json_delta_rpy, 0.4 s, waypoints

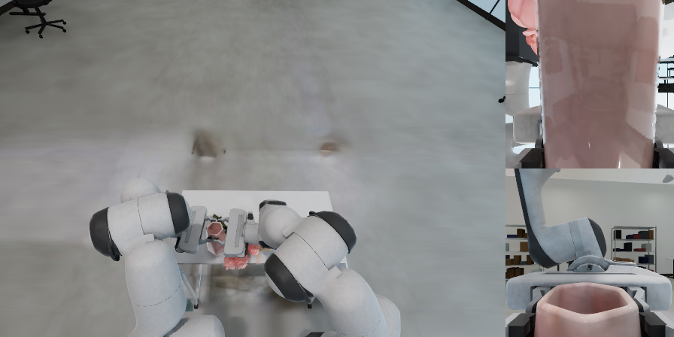R 402 186 179, 8 100 0, 100 -8 0, 68. L 405 218 177, -9 -100 0, 100 -9 0, 67. Camera -62 66 1134, 64 -2 -77, 0 -100 2

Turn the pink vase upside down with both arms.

{"right": {"position": {"x": -2.2, "y": 0.9, "z": 0.0}, "rotation": {"roll": 0.0, "pitch": 0.0, "yaw": 0.1}, "grip": 0.70}, "left": {"position": {"x": 0.2, "y": 0.2, "z": 0.0}, "grip": 0.71}}
